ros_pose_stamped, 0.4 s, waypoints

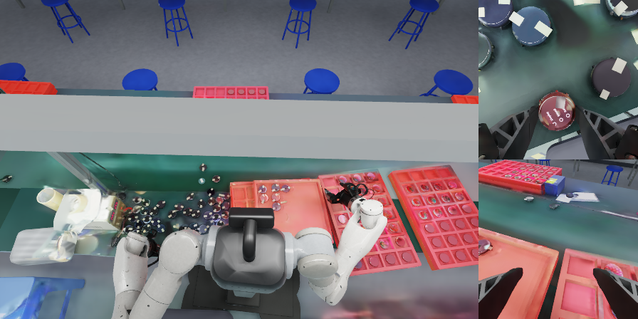R 354 -406 173, 75 29 -60, 38 -93 2, 82. L 83 434 15, 16 -6 -98, -34 -94 0, 40. Camera -160 24 1283, 51 2 -86, 3 -100 0
right_pose: {position: {x: 0.3536, y: -0.4056, z: 0.1727}, orientation: {x: -0.877, y: -0.175, z: -0.440, w: 0.077}}
right_gripper: {position: 0.0824}
left_pose: {position: {x: 0.0835, y: 0.4343, z: 0.0148}, orientation: {x: 0.981, y: -0.174, z: 0.085, w: 0.017}}
left_gripper: {position: 0.0399}

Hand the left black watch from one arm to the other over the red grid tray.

right_pose: {position: {x: 0.3498, y: -0.3833, z: 0.1709}, orientation: {x: -0.872, y: -0.194, z: -0.441, w: 0.090}}
left_pose: {position: {x: 0.0928, y: 0.4302, z: 0.0385}, orientation: {x: 0.978, y: -0.187, z: 0.093, w: 0.030}}
left_gripper: {position: 0.0236}
